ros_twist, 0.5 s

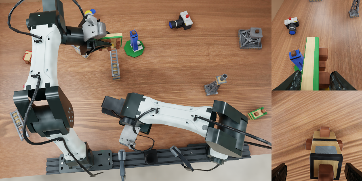R 125 43 68, -2 -5 -100, 41 91 -5, 68. L 391 127 246, 15 -84 -52, -98 -7 -16, 27. Camera -4 50 883, 31 -1 -95, -7 -100 -1

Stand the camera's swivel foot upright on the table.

right_twist: {linear: {x: 0.069, y: -0.038, z: 0.061}, angular: {x: 0.21, y: -0.19, z: -0.27}}
right_gripper: {position: 0.067}
left_twist: {linear: {x: 0.000, y: 0.000, z: 0.000}, angular: {x: 0.00, y: 0.00, z: 0.00}}
left_gripper: {position: 0.011}
